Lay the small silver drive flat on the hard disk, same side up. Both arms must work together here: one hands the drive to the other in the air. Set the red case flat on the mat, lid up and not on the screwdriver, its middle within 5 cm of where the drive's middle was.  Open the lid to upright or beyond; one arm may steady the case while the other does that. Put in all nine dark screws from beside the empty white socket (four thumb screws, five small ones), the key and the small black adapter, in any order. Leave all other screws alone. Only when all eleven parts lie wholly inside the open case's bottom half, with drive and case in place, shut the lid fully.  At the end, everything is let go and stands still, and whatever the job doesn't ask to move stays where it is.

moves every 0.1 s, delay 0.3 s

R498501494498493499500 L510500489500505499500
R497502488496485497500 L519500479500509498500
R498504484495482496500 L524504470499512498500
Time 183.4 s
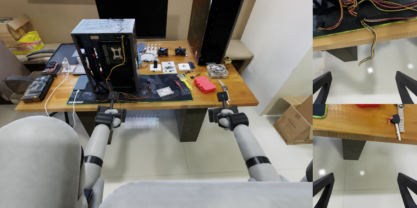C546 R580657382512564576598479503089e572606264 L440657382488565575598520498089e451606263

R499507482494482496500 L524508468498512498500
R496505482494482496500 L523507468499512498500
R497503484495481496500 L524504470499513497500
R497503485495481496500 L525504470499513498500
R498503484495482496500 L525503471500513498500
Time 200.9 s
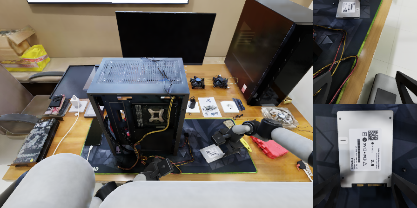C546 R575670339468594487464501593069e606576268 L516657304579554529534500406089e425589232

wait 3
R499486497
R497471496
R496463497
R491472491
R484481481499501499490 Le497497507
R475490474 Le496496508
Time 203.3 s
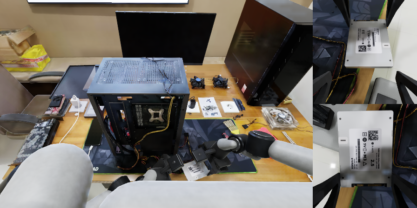C546 R548656313468594487467502594069e615566259 L526655308579554529535500406089e428592238

Re500494504 L506499504499501500500
Re500495504 L507499505
L509498503
L510499500
R499501497 L509499500
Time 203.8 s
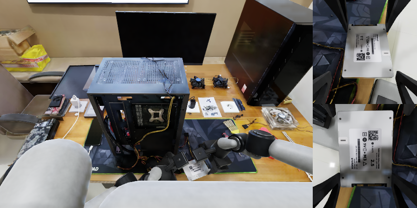C546 R548655314469594488467501594069e615565259 L529655309579554528534500406089e430594240

R499501497 L506499501
L503500500
L502501499500501501460
L502501499500501501460
L501501501500500501460
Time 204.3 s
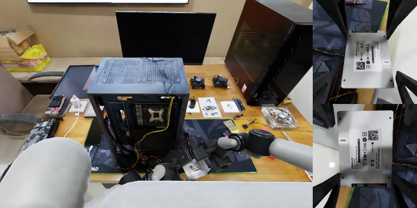C546 R548655314469594488467501594069e615565260 L532654310579554528534499406089e432595241

L500500502501500500460
L500500501501500500460
L499501501500500500460
hold
hold
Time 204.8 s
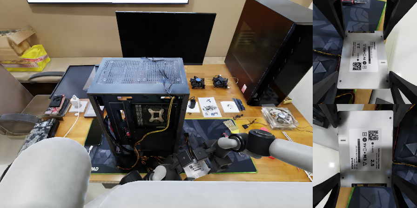C546 R549655315469594488467501595069e615564260 L532654309579554527533499406069e433596241

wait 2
R499500499500500501522
R499500499500500501522
R500500500500500500521
R501500502501499500505 L504497497
R501500502 L503497498
L502499498
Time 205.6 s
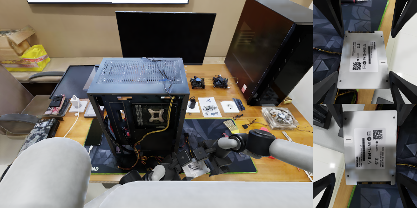C546 R548655314468594488468501595089e615564260 L531655310579555528534500406069e433596241

L501499498
R513496505 L487498496500502500490
R525491510 L473497492500504500490
R530491507501497498500 L463498491501505501490
R525493501502492498500 L463499489500505501490
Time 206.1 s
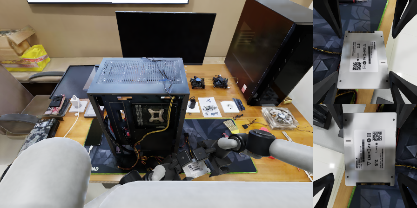C546 R549655314467594487466501594090e616563260 L531655309579554527533499406069e430593241

R515497492503487499500 L465498488499505501490
R511500489503484498500 L465498489499505501490
R509501487504482498500 L464498492500503500490
R507502485503481498500 L464499493e479468509
R508503483503482497500 L463500493499499501490e482468510
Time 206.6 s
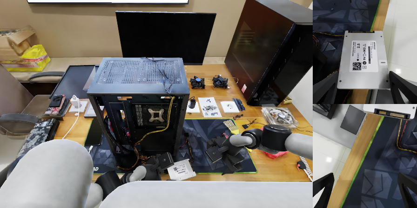C546 R560652314472595486452498587090e618556259 L513653306580555522526501403069e419582242

R506502483503482498500 L461501497500497501490
R506502482503481498500 L460500501501497501490
R505502483503481499500 L461501499500497501490
R505502483503482499500 L462502497499497501490
R505501483504482499500 L462501498500497501490
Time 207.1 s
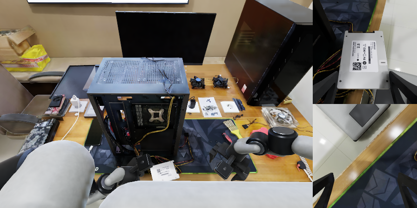C546 R564653307482597484426497567090e619552258 L496651305581554523527501404069e411568245

R504501483504482499500 L461500498
R504502483503482499500 L461500498500497501490
R505502483503482499500 L461500499500497501490
R504501483503482499500 L462500499500497501490
R504501483503481499500 L462500499500497501490
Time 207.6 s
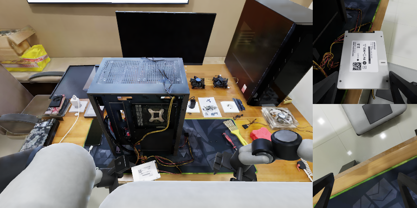C546 R567654299490598486408496539090e620549256 L478651304580554526531501405069e407557248

R504502483503481499500 L462499499
R504502482503482499500 L463499498499498500490
R504502482502482499500 L463500497499498500490
R504501482502482499500 L464500496500492500490
R505501483503482499500e499490500 L463500495500487500490
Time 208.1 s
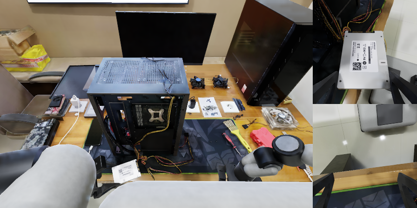C546 R570655292498599490400499507090e621547255 L460651304578555530536501407069e406551251

R501501487501489500500e498491502 L463500495499483500490
R500499499501496500500 L462501495499482501490
R500497513503500500500 L463500496500482501490
R498499504 L463500495500482500490
R497499501 L462500495500482500490
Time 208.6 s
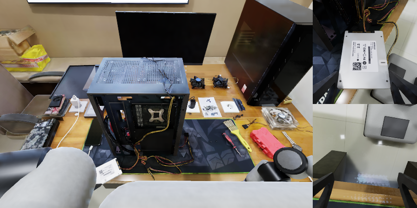C546 R572656283502600490401501485090e621544254 L444651303571554544552500415069e406548251

R497499501 L462500497500482500490
R497499501 L464500503500481501490
R498500501 L466499508500480501490
L472499514501480500490
L475499519501480500490
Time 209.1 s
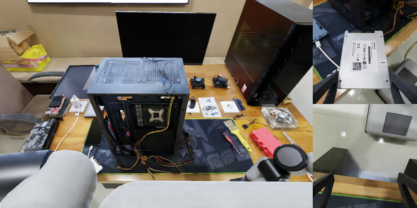C546 R573655285502600492401501485090e620544255 L424651302552554566579500438069e406547251

Re498495504 L480498528501480501490
Re497494504 L485498532500480500490
R502499505 L490498533501482499490
R501499506 L490498529502485499490
R500501496 L493497525502488500490
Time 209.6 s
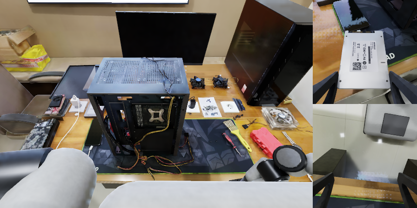C546 R571656284501600491401500485090e620543255 L412652309528556578594501466069e406546251

R499501494 L497498514501493500490
L498498512501494499490
R501500502 L495499512500493500490
L497498514501493500490
L498497513502495500490
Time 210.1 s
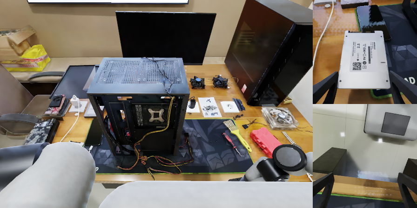C546 R572655285501600492401500485090e620543256 L408651319511555583599501486069e406548251

L497499510501495499490
L497499509500495499490
L497498511501495500490
Re498495503 L498497511501496500490
Re498495503 L499499507
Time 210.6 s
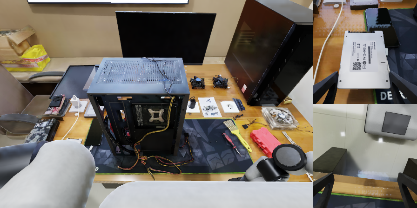C546 R572655286502600492401500485090e620542256 L406652324503555583600501496069e406549251

R501498504 L500499504
R500498505 L500499502
R499500496 L499498502
R499501494 L499498502
R501501498 L499498502
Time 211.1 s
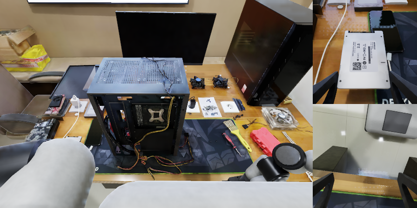C546 R572655287502600494401501485090e619542257 L406651326501555583600501498069e406550251

L500498502
L500499502
hold
hold
hold
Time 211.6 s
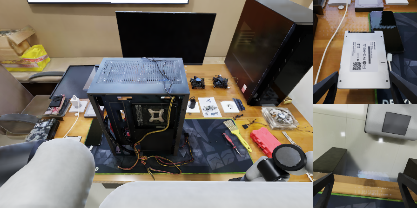C546 R572655286502600492401501485090e619542257 L406651326500555584600501499069e406550251

hold
B505503501
B509505502
B513507502
B516508502
B517508502
B517509502
B518509502
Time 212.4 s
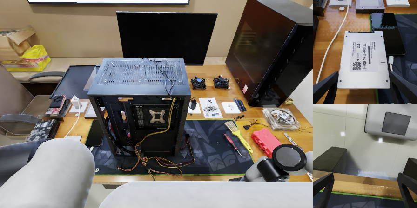C546 R572655285502600492401500486090e619541256 L406651328501555584600501498069e406550252

B517509502
B518509503
B517509503
B517509503
B517509502
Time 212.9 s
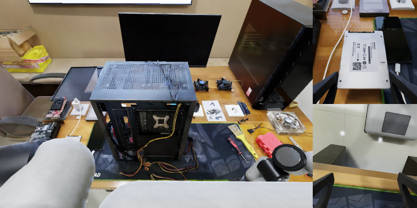C546 R571655288502600492401500485090e618542259 L405651330501555584600501499069e405550255

B518509502
B518509502
B518509502
B517509502
B517509503
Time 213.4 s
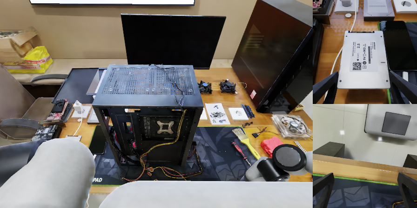C546 R571657287502600492401500485090e618544258 L405653329501555584600501499069e405552253

B517509502
B517508502
B517508502
B517509503
B517509503
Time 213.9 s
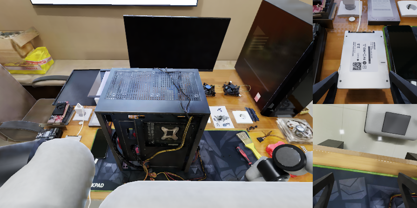C545 R571656284501600492401500487090e617542255 L405651328502555584600501497069e404550253

B513507502
B509505501
B505503500
hold
hold
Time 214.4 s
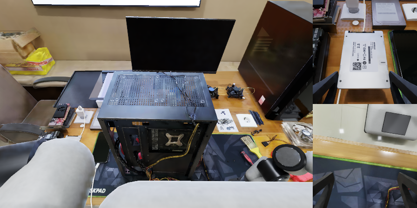C546 R572656285502600492401500485090e619542257 L405652327501555584600501499069e406551251

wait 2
L508502510
L516504521
L522503529
L523502530502501500490
L523503529
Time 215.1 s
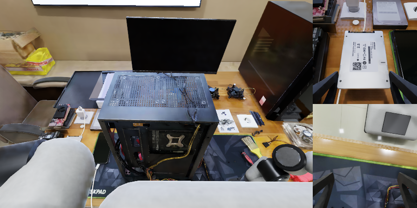C546 R572656285502600492401500485090e619542256 L407653328500556583600501499069e406552251

L522503528501501499490
L520503530
L517504530
L515504532501501501490
L513504533
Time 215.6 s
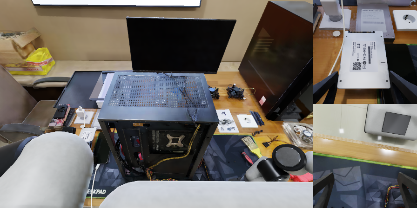C546 R572656285502600492401500485090e619542256 L420656343503555583600499497069e409564251

L508503535
L508503536
L505504537
L504504534
L504501524
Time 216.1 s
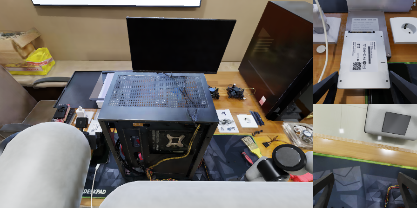C546 R572656285502600492401500485090e619542256 L424659358502555583600501497069e415575255

L504501519
L501503517
L500503517e512512508
L502500516e511510506
L503501511
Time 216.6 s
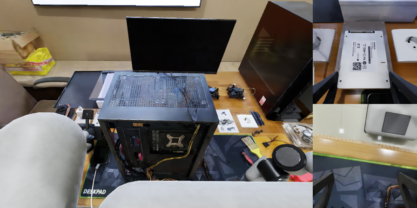C546 R572656285502600492401500485090e619542256 L425661369502555584600500497069e421582261

L503506505
L502507503
L501506505
L501505505
L500503505
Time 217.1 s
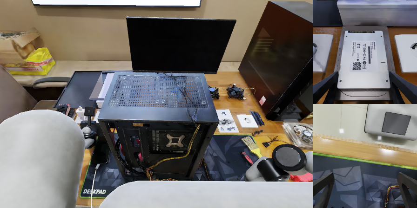C546 R572656285502600492401500485090e619542256 L425663374502555584600500497069e426586265

L501501503501501500521
L500501501500501500521
L500501500500501500520
hold
hold
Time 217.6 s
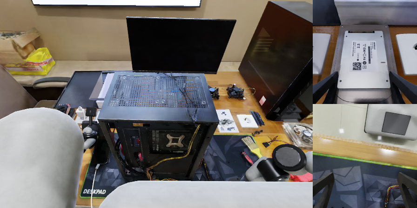C546 R572656285502600492401500485090e619542256 L426665376503555584600500497085e428587266

hold
hold
hold
hold
hold
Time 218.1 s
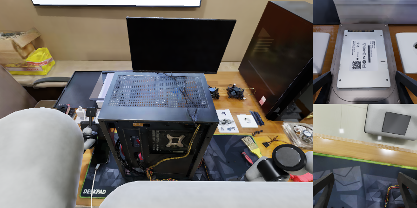C546 R572656285502600492401500485090e619542256 L426665376503555584600500496088e427586266

hold
L500490497
L500480495
L498478485
L495484475
L496496461497499501500
L497502456497499501500e481487469
L498501456e483487470
L497500456
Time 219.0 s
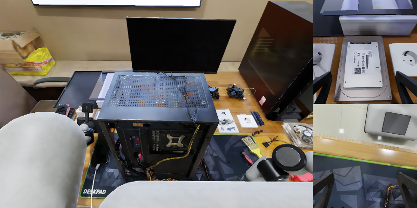C546 R572656285502600492401500485090e619542256 L426654372504552585600499496088e420581260

L496499457
L495499458
L494499459496502502500
L494501458494505503500
L493501458492507503500
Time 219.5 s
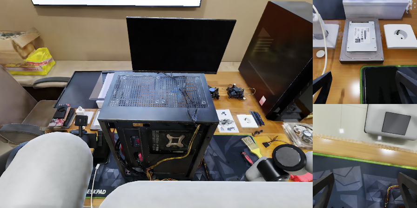C546 R572656285502600492401500485090e619542256 L426652351504553585600499496088e411570249

L493502458491508503500
L493503458490510503500
L493502459491510503500
L493501459491509503500
L494501459491509503500
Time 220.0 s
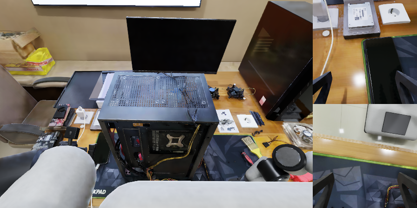C546 R572656285502600492401500485090e619542256 L423652335510561579599502486088e406554250

L494500460491509503500
L495500460492510503500
L495500460492510503500
L495501460491509503500
L494500460491509503500
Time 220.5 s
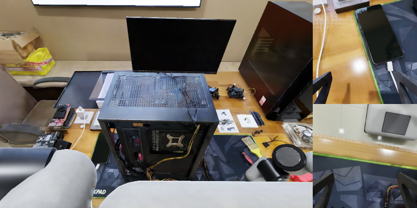C546 R572656285502600492401500485090e619542256 L420652314520572567595504468088e406538257

L495500460492509503500
L496500474494506502500
L496501477495505501500
L496500476495505501500
L495500473494505502500
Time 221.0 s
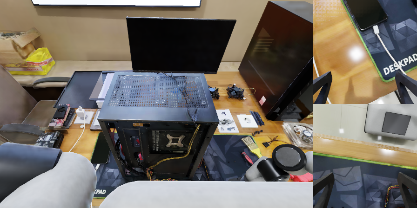C546 R572656285502600492401500485090e619542256 L418652298525580555589503455088e408531260

L496501482496503502500
L496500487497503502500
L496500485497503501500
L495500484496503502500e500496497
L497501486497502501500e500497496
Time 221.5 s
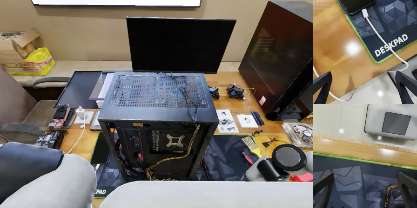C546 R572656285502600492401500485090e619542256 L417651290528583548585502447088e409529261

L498500492498501501500
L499500493498502500500
L499499491
L497500489498502501500
L497500492
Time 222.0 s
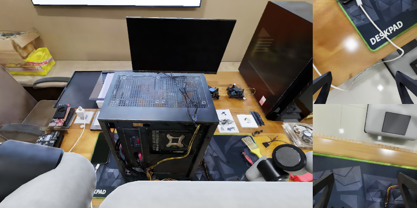C546 R572656285502600492401500485090e619542256 L416652284529585543583500444088e409528261

L497500495
L498500496
L498500496
L498500496
L498500496
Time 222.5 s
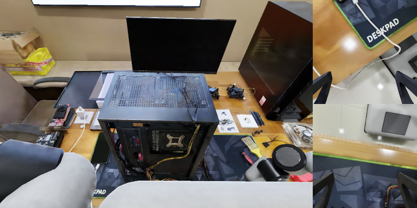C546 R572656285502600492401500485090e619542256 L416651283530586542581500442088e409527261

L499500497
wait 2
B501495502
B501491503
B501486504
B501482504
B501480504
B501480504
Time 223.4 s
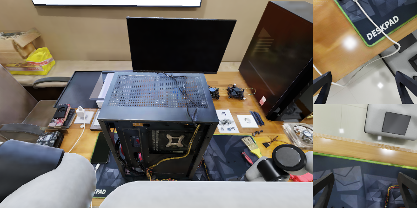C546 R573656285502600492401500485090e620542257 L416651282529586541581500442088e410527261

B501480505
B501480505
B501481505
B501481505
B501481504
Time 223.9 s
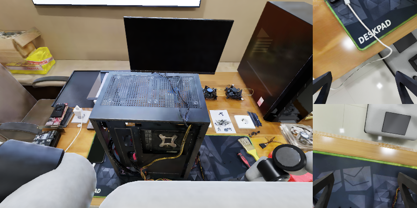C546 R574658284502600492401500486090e622545255 L418654282530586541581500441088e412530261

B501481504
B501480505
B501480505
B501480505
B501480504
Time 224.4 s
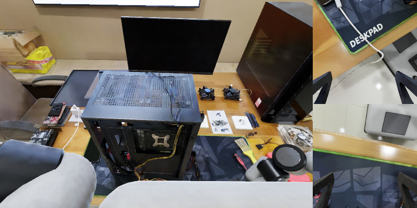C545 R573655287502600492401500484090e621541259 L417650283529586541582500443088e411526262

B501480504
B501481504
B501481505
B502481505
B502481505
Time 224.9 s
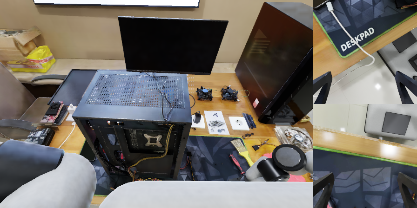C546 R573657286502600492401500485090e621543257 L417653282529586541581500442088e411528261

B502480505
B501480504
B501480504
B501480504
B501480505
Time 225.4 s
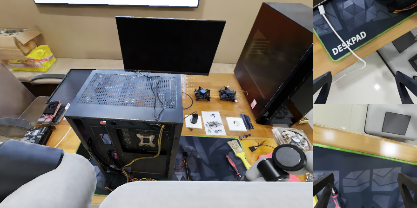C546 R572656281501600492401500486090e619542252 L416651279530586541581500441088e409527258

B501481505
B501481505
B501481504
B501480504
B501480504
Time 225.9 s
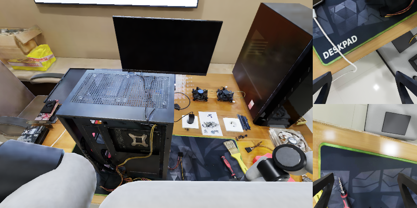C546 R571654287502600492401500485090e619541259 L415650283529586541582500442088e409526262

B501480505
B501480505
B501481505
B501481504
B501481504
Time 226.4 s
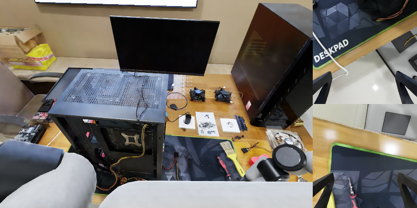C546 R572657286502600492401500485090e620543258 L416653282529586541582500442088e410528261

B501480504
B501480505
B501480505
B501480505
B501480505
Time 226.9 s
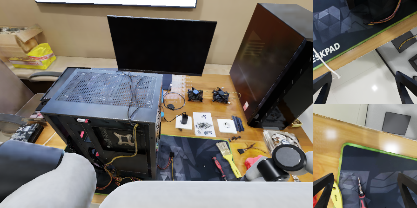C546 R572657284502600492401500485090e620543255 L416653280529586541582500442088e410528259

B501481505
B501481504
B501481504
B501480504
B501480505
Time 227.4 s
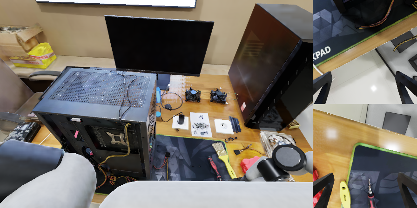C547 R575657285502600492401500484090e623544257 L419653280529586542582500443088e413529259

B501480505
B501480505
B501481505
B501481504
B501481504
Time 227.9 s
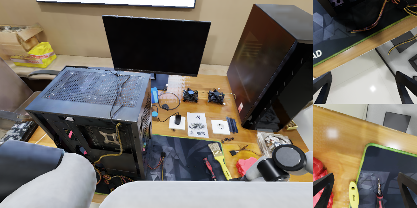C546 R572655284502600492401500486090e619541255 L416650282530586541581500442088e409526261

B501480504
B501480505
B501480505
B501480505
B501480504
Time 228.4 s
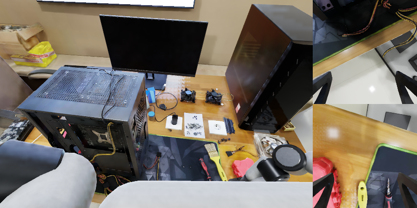C546 R572657284502600492401500485090e620543256 L416653280529586541582500442088e410528259

B501480504
B501481504
B501481504
B501481505
B501481505
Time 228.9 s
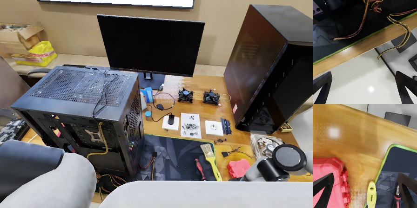C546 R575657286502600492401500485090e622543257 L419653283530586541581500442088e412528262

B501480505
B501480505
B501480504
B501480504
B501480504
